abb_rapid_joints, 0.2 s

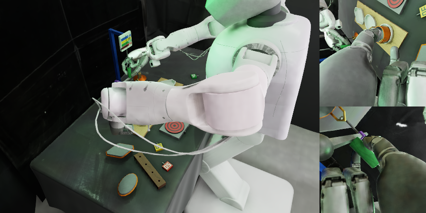R joints 69 -26 9 65 -69 -3 6, 559 41 164, -6 82 -56, -100 -7 0, 16, tips -41 -83 196, -40 -108 195, -24 -79 95, -4 -82 90, 15 -87 80. L joints 12 -110 66 105 -18 34 -28, 338 350 236, -31 -71 -64, 53 43 -73, 32, tips -47 76 196, -45 117 196, -25 78 98, -4 80 93, 15 85 83. Camera -16 879 870, 32 -66 -68, -90 -43 -2
T_ROB_R: MoveAbsJ [69.2,-26.2,9.2,65.3,-69.1,-2.6,5.6], vmax, fine, tool0;
T_ROB_R: g_MoveTo 16.4;
T_ROB_R: Set_thumb [-41.3,-83.4,195.8];
T_ROB_R: Set_index [-40.2,-108.1,195.3];
T_ROB_R: Set_middle [-23.8,-79.3,95.3];
T_ROB_R: Set_ring [-4.0,-81.5,90.3];
T_ROB_R: Set_little [15.0,-87.0,80.5];
T_ROB_L: MoveAbsJ [12.4,-109.8,66.2,105.2,-17.9,34.0,-27.7], vmax, fine, tool0;
T_ROB_L: g_MoveTo 31.9;
T_ROB_L: Set_thumb [-46.5,76.3,196.2];
T_ROB_L: Set_index [-45.0,117.0,196.3];
T_ROB_L: Set_middle [-25.3,78.3,97.8];
T_ROB_L: Set_ring [-4.0,79.9,93.2];
T_ROB_L: Set_little [14.8,84.7,82.9];

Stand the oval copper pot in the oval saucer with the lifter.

T_ROB_R: g_MoveTo 0.0;
T_ROB_L: g_MoveTo 33.8;
T_ROB_L: Set_thumb [-46.5,76.4,196.2];
T_ROB_L: Set_index [-44.9,116.6,196.2];
T_ROB_L: Set_middle [-25.2,78.2,97.8];
T_ROB_L: Set_ring [-4.1,80.0,93.1];
